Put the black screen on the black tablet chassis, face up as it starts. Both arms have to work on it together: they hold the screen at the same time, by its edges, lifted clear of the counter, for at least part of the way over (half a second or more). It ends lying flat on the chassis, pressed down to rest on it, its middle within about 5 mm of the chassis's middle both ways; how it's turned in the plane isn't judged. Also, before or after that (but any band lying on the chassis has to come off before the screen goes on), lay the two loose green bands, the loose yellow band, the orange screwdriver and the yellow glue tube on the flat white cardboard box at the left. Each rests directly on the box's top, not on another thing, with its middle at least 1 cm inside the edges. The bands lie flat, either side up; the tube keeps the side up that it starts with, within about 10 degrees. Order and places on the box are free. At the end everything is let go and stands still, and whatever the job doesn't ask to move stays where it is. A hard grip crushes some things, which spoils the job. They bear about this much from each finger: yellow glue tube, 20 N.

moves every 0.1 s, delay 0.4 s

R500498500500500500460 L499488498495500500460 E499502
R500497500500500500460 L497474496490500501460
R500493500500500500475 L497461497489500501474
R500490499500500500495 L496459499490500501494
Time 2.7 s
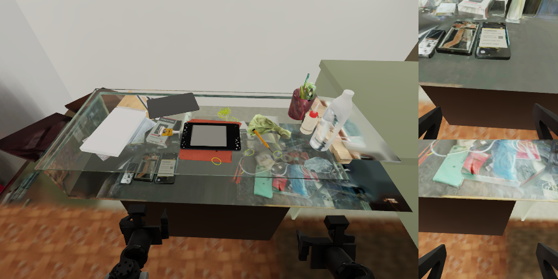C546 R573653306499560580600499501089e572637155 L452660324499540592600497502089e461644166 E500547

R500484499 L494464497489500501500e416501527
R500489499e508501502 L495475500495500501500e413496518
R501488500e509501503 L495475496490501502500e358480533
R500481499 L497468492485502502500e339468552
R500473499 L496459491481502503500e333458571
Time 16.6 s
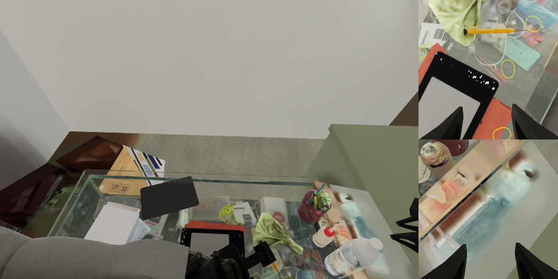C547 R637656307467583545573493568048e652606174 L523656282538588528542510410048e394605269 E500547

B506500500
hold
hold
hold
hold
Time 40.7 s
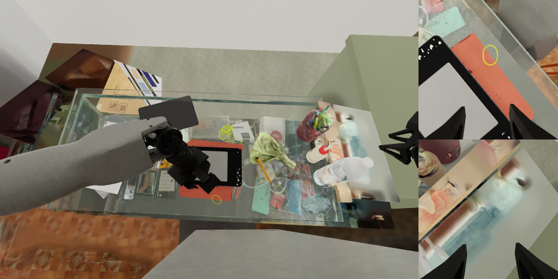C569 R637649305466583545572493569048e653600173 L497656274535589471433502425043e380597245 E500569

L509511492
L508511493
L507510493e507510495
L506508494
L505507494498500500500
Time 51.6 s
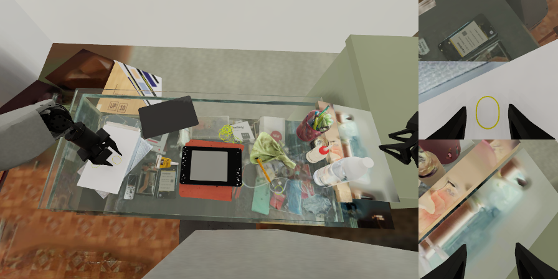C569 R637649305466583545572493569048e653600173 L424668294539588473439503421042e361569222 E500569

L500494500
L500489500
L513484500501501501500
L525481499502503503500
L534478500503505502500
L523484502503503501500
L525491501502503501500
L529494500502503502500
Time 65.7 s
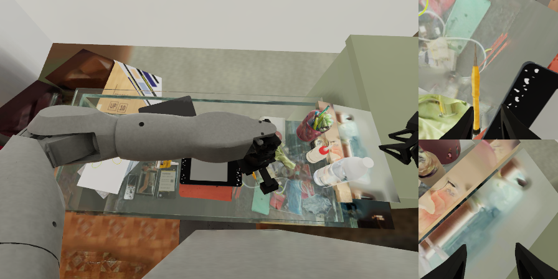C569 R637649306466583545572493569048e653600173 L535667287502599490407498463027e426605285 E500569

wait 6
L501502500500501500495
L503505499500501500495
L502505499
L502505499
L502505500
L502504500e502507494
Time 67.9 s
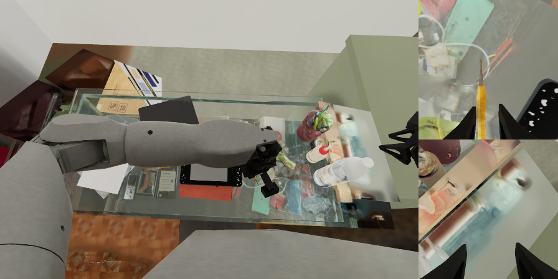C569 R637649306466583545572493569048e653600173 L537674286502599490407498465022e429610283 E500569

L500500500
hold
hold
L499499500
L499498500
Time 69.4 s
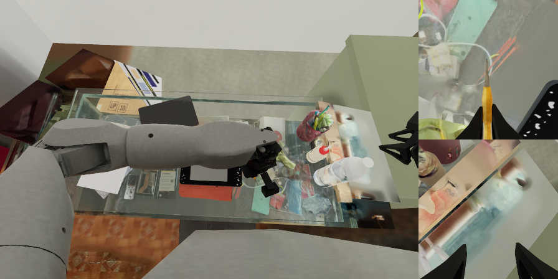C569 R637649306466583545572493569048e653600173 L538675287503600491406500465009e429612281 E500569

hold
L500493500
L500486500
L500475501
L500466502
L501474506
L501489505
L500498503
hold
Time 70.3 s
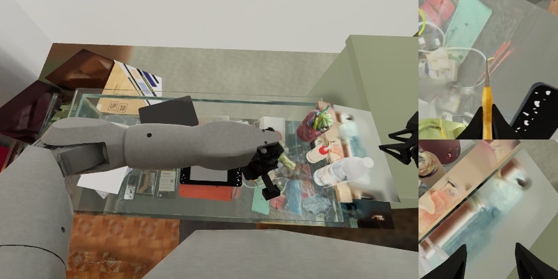C569 R637649306466583545572493569048e653600173 L538670284502599490406498466009e429611282 E500569

hold
hold
hold
L487493503
L473487506500498500492
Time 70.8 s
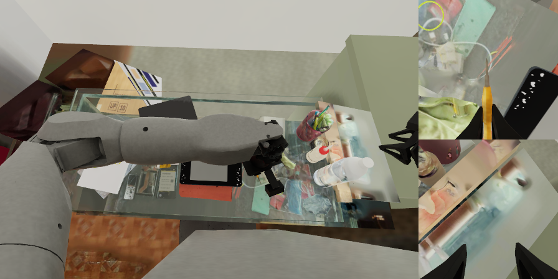C569 R637649306466583545572493569048e653600173 L538664286503600491406500466009e428608283 E500569

L465486508500497500492
L463489512501497500492e464478497
L463494511501497500492e464478495
L462496511501497500492
L461498510
L461499508500498501492
L462498508501497501492
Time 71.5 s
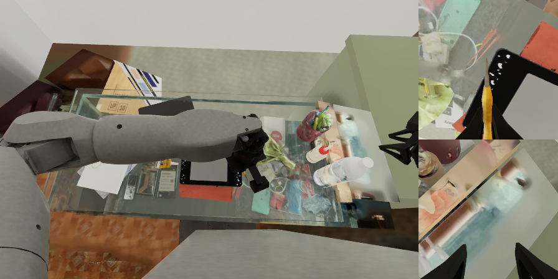C569 R637649306466583545572493569048e653600173 L525661288504599490408500462009e416604281 E500569

L463497510501497500492
L463497509500497499492
L462498510500497500492
L462497510500497500492
L463497510500497500492
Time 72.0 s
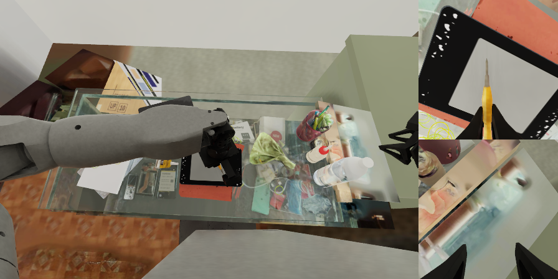C569 R637649306466583545572493569048e653600173 L507661292503600491409499458009e400596274 E500569

L463496510501497500492
L463497510501497500492
L462497510500497500492
L463497511500497501492
L463497511500497501492
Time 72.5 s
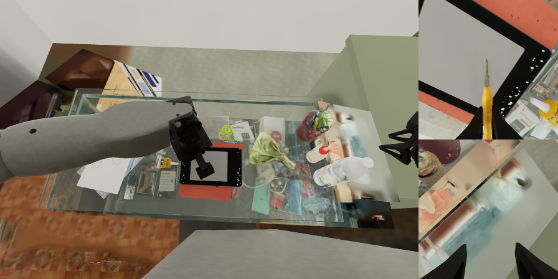C569 R637649305466583545572493569048e653600173 L489661296504599491412500453009e386589264 E500569

L463496512501497500492
L462497512501497500492
L461498511501497500492
L461498510500497500492
L462497510500496501492e487489478
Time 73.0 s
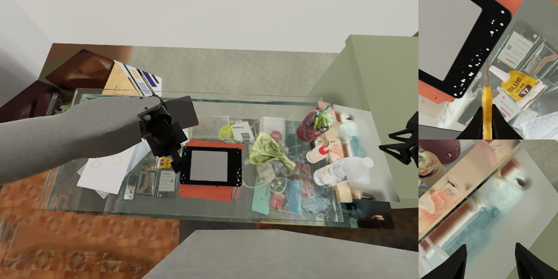C569 R637649305466583545572493569048e653600173 L471660299505599491414499450009e376582254 E500569

L462498511501496501492e488490479
L462501507500497500492
L461504503499497500492
L461503506500497501492
L462501507500497501492
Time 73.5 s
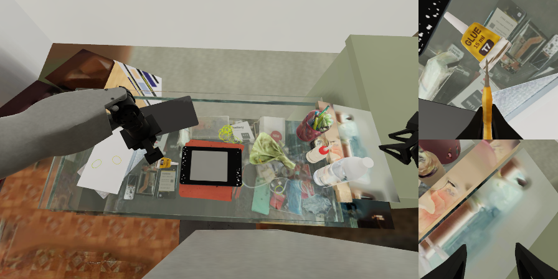C569 R637649305466583545572493569048e653600173 L453658305506600492417501445009e369575244 E500569

L464501507500497500492
L477500504
L481504504
L483508504
L485509503500500500492
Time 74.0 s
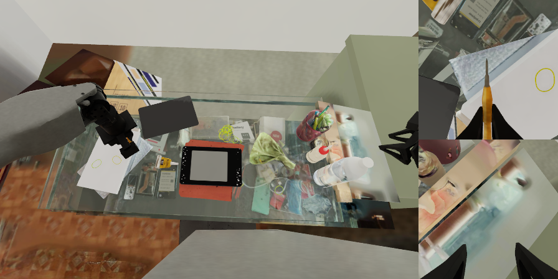C569 R637649305466583545572493569048e653600173 L435660308506600492419500441009e364569236 E500569

L485508503
L489506503
L491505502
L495503500
L499504499
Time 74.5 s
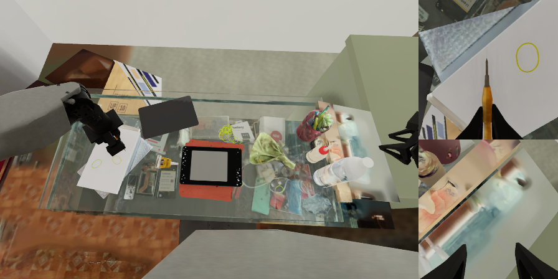C569 R637649305466583545572493569048e653600173 L425663310506600493421500439009e363567233 E500569

L500506499
L500508499
L500508499
L501507500
L502503500
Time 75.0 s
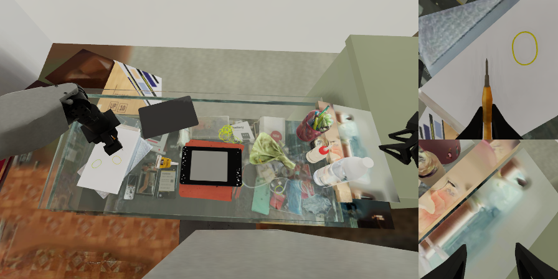C569 R637649305466583545572493569048e653600173 L422665311506600493421500439009e363568233 E500569

L502501500
hold
hold
L501491500500500500540
L501482500500500500540
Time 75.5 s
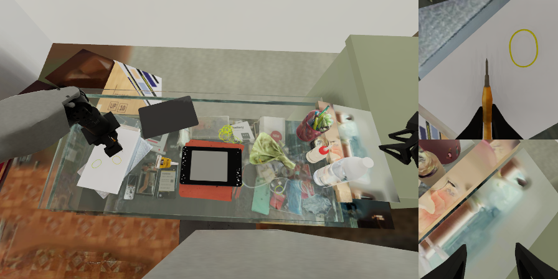C569 R637649305466583545572493569048e653600173 L421668311505600493421500438009e363568233 E500569

L513479506500495499539
L527480512500489497519
L530483515500489497506
L535491511499490497500
L539496507499489497500
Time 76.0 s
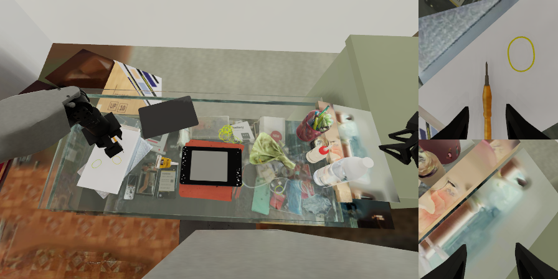C569 R637649305466583545572493569048e653600173 L422666309506599491422499438043e363568233 E500569

L534497505499490497500
L531497495499488497500
L528498487498484497500
L527499478497484496500
L523500475498484496500
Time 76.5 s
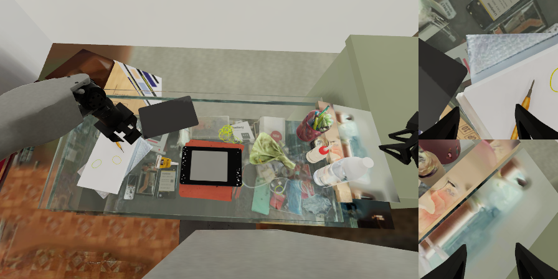C569 R637649305466583545572493569048e653600173 L436661315512599492437501422054e365571238 E500569

L521499474498483496500e497504484
L520498474497483496500e497504484
L522501472497483496500
L520502471497486497500
L517501476498490498500
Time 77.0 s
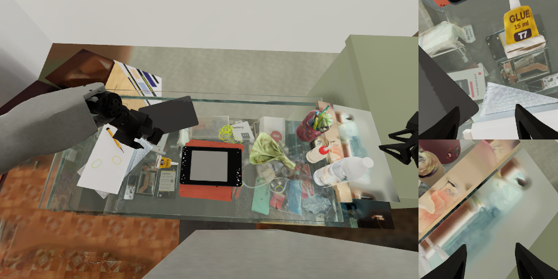C569 R637649305466583545572493569048e653600173 L451660308520598494461502408054e366574239 E500569

L509500488499495499500
L507502491499496499500
L507503493500496499500
L508504491499496499500
L508502491499497499500
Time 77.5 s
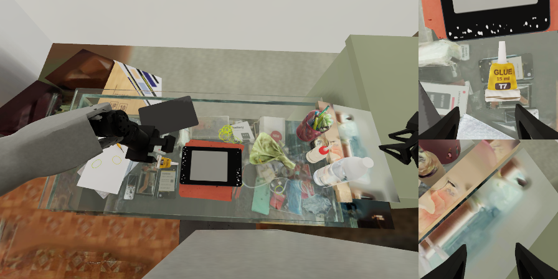C569 R637649305466583545572493569048e653600173 L460660297527596497485501401054e366576233 E500569

L507501494
L506502495500498499500
L506502495500497499500
L506502493499497499500
L506500495
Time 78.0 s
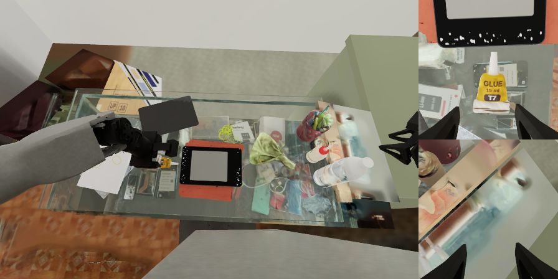C569 R637649305466583545572493569048e653600173 L462662294527596498492500400054e366577232 E500569

L503499498
L502498500
L501498501
L501498501
L501498501
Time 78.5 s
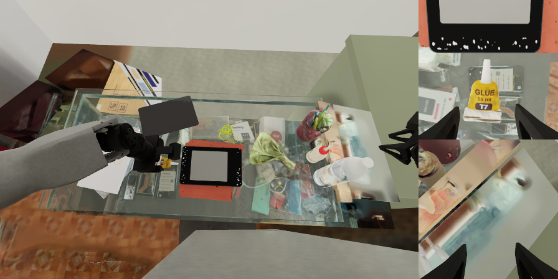C569 R637649305466583545572493569048e653600173 L464664291528596499496500400054e366578232 E500569

L501498501
L501498500
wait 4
L503505501500504500500
L505511502500507500500
L505508503500505500500
L502508502
L501508502500501500500
L501508502
L499506500
L500505500
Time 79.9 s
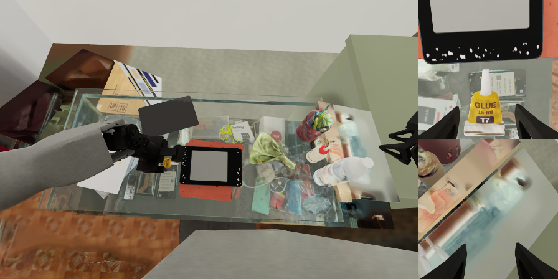C569 R637649305466583545572493569048e653600173 L467667292529596497491499400054e367580233 E500569

L500507500
L500509499
L500509499
L500506499
L500503499
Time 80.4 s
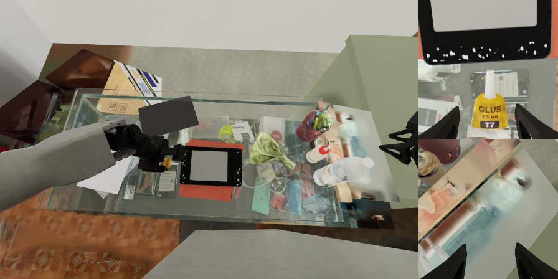C569 R637649305466583545572493569048e653600173 L467669293529596497490500400054e368582234 E500569

hold
hold
hold
hold
hold
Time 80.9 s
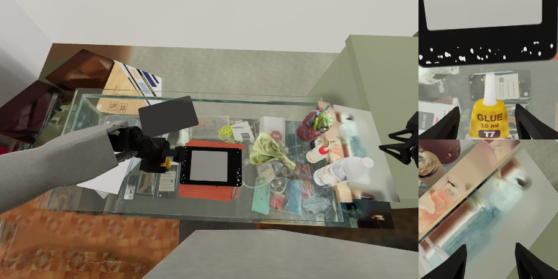C569 R637649305466583545572493569048e653600173 L467672293529596497490500400054e369583234 E500569

L499499500500501500495
L499499500500501500495
L499499500500500500495
L500499500500500500495
L500499500500500500495
L500499501500500500495
L500499500500500500495
L500499500500500500495
L500499500500500500495
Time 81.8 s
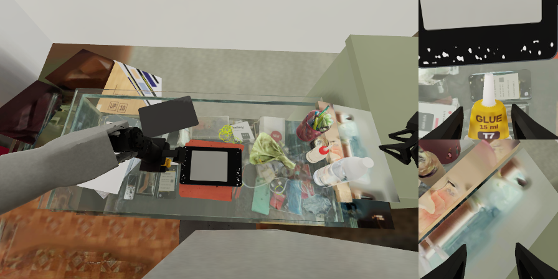C569 R637649305466583545572493569048e653600173 L467672292529596497489500401046e369583234 E500569

L500499500500500500495
L500499500500500500495
L500493500500500500508
L500486500
L500475500
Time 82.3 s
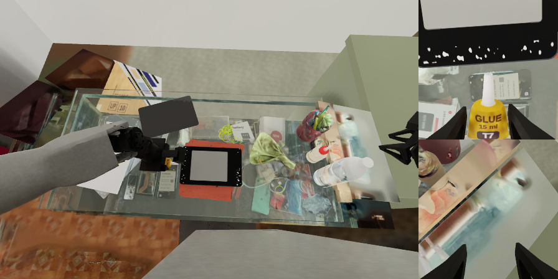C569 R637649305466583545572493569048e653600173 L467672293529596497489500401041e369583234 E500569

L500466501
L498475505
L498490504
hold
hold
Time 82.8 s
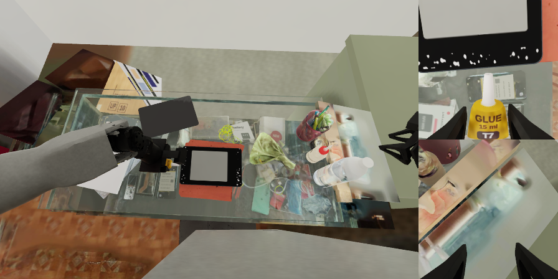C569 R637649305466583545572493569048e653600173 L468667291529596495488499401040e368582234 E500569

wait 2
L486497495502496500500
L472493491505493501500
L461492485505492502500
L457494488506491502500
L460497489506491501500
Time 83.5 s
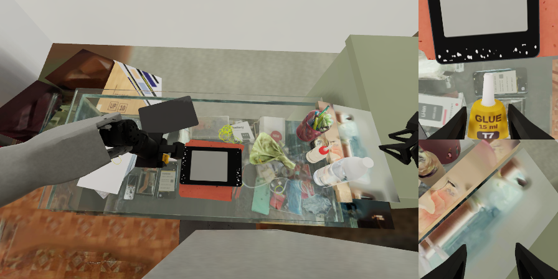C569 R637649305466583545572493569048e653600173 L467662293529596498490502401040e366577232 E500569

L461499487505492501500
L476499491503495501500
L477498494494496499500
L475498496486495495500
L468498500484493495500
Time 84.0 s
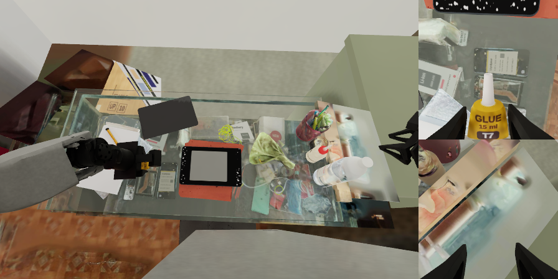C569 R637649305466583545572493569048e653600173 L450661288527595513504512401040e360564219 E500569

L461497508486492497500
L461495503494492499500
L464495498502492501500
L476495495503495502500
L480501489503496503500
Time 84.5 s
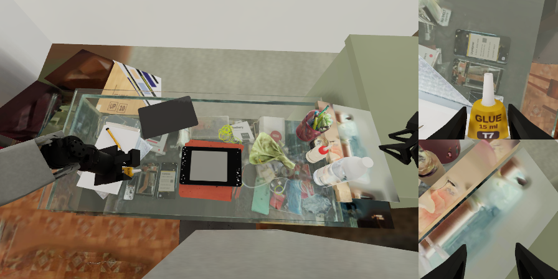C569 R637649305466583545572493569048e653600173 L438661282532595497514492401040e358555213 E500569

L483504490506497503500
L485504488505497502500
L485502490504497502500
L491499496
L497503499
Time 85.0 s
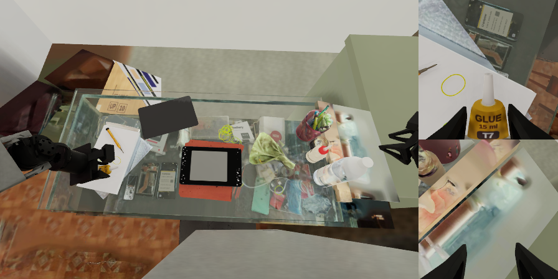C569 R637649305466583545572493569048e653600173 L423660282530595504525496403040e357546207 E500569

L501506500
L503508501
L502505500
L501504501
L500505501
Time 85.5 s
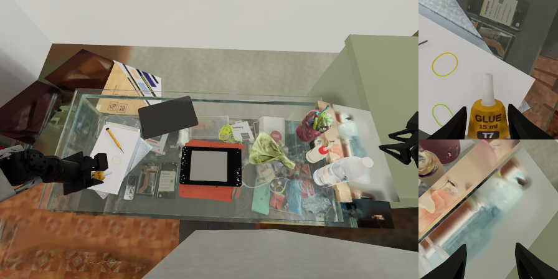C569 R637649305466583545572493569048e653600173 L418662279527596509529501404040e357541203 E500569

L500507501
L501506500
L501503501
L501500501
hold
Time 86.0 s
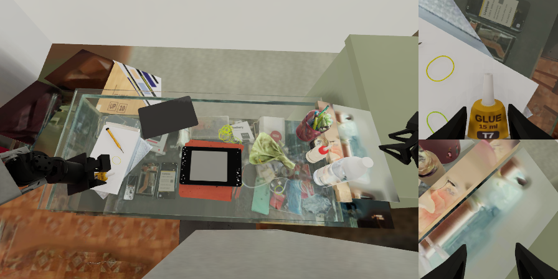C569 R637649305466583545572493569048e653600173 L418665279527596509529500404040e357544204 E500569

hold
hold
L500499501500500500514
L500499500500500500514
L501499500500500500509
hold
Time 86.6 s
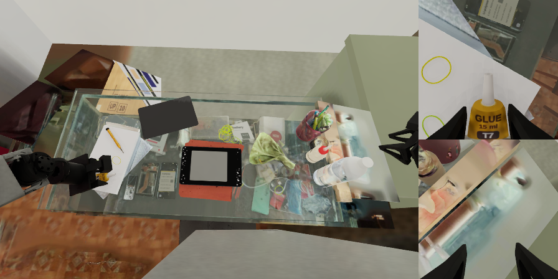C569 R637649305466583545572493569048e653600173 L418667279527596508529500404040e357545205 E500569

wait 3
R483483502500499499500 L500481500
R466467504500498498500 L500463500
R461462505501496497500 L510465497499501500500
R468466506501497497500 L515475500
R473470505501498497500e503503512 L524484495499500499500
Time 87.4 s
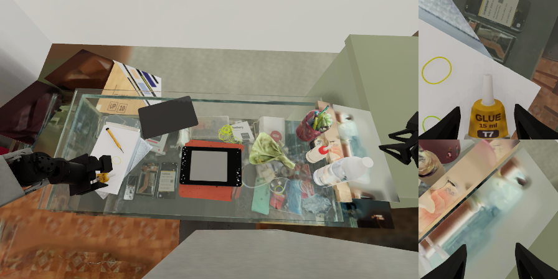C569 R637649305467583544573493568048e653600173 L419667278528596508528500404053e357544205 E500569

R483480504e499505509 L523490494498500498500
R481479505501498499500 L502488488502500497500
R476478503500499499500 L485485482506501497500
R473474503500498498500 L474481474507500498500
R480478504501498498500 L478486481505499500500
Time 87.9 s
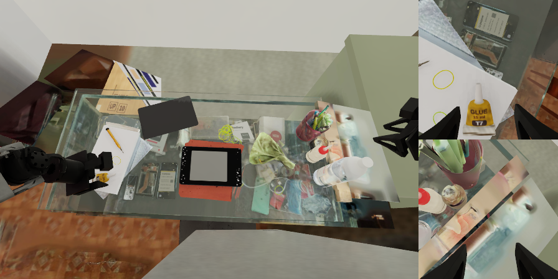C569 R622634307469584544570489571048e655599177 L426655277528596507528499404053e357538201 E500569

R479481504501498498500 L480487482505500499500e508461483
R473482503500498498500 L479485481507501496500e511458482
R467480503500498498500 L476485472507501496500
R474484500499497497500e544424526 L475488480505500500500
R464495497501497497500e530447524 L479490484504500499500
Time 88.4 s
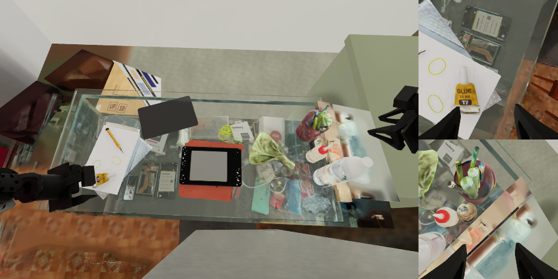C569 R611625308470585543568488572048e658598183 L420648269533593516528507404053e360524191 E500569

R454503495503496497500e517470521 L481491482506501497500
R451507492504495498500e508489518 L477492475506500497500
R471502495504497500500 L480494482503500499500
R479502501506499500500 L488496495
R475511500508499499500 L497497502
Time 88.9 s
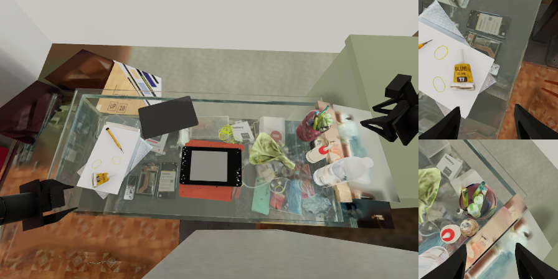C569 R601620311472584547568482572048e667583190 L413643260539588526525517405053e365509184 E500569

R467516496507497500500e505493515 L502499502
R477504500506498500500e509484517 L501499501
R479507498505498499500
R475510500508498498500
R468515494507497500500e497509514
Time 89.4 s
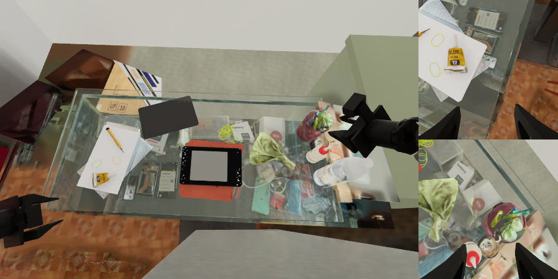C569 R584627307471580553565476572048e669583195 L406641253540587529526520406053e369503179 E500569

R478505500507498500500e500503513
R482506497504498500500
R482512492501498499500
R480517486498499499500
R484519481492500499500e494513506
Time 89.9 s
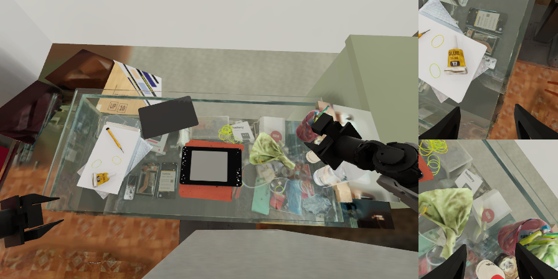C569 R572636303470576557562470572048e669583200 L406641254540587529526520406053e368503180 E500569

R490518479488500499500e498505510
R496513484489499498500
R498513484490499497500
R495519475487499498500
R497516478488499499500
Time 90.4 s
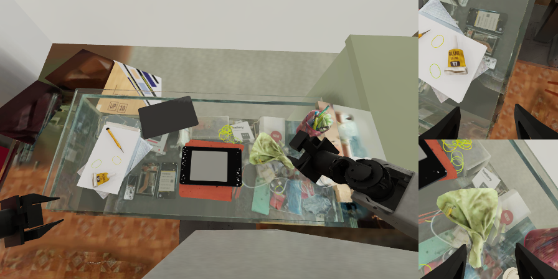C569 R563645295469580551560475576048e666590202 L406641254541587529526520406053e368503180 E500569

R504515484489499497500
R503517483488499496500e508480534
R501519480487499497500e506483535
R501522481488500497500e503488528
R502524483490500497500e502492523
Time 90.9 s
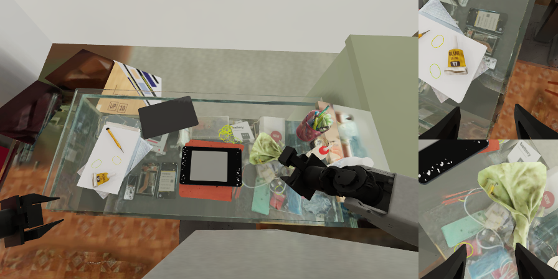C569 R560654282470590532558490581048e667588209 L406641254541587529526520406053e368503180 E500569

R503523486492500497500e501495518
R503520491495500498500e500497514
R502513497
R502506503
R500503503500501500500
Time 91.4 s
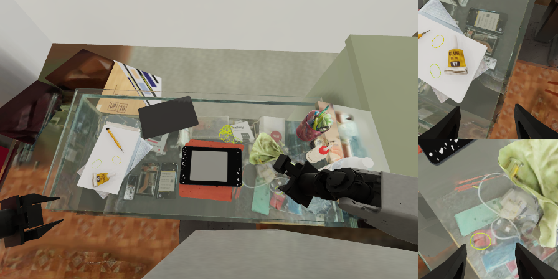C569 R559661275472594520556499583048e669585217 L406641254541587529526520406053e368503180 E500569

R500506498
R500507497e500497507
R499506495e501496509
hold
R501496512
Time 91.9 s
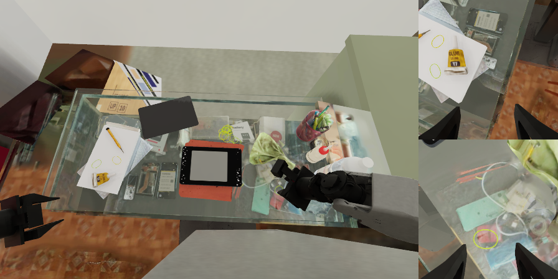C569 R560666273474595517557501582048e669584220 L406641254541587529526520406053e368503180 E500569

R501498506
hold
hold
hold
R499502501499500500493
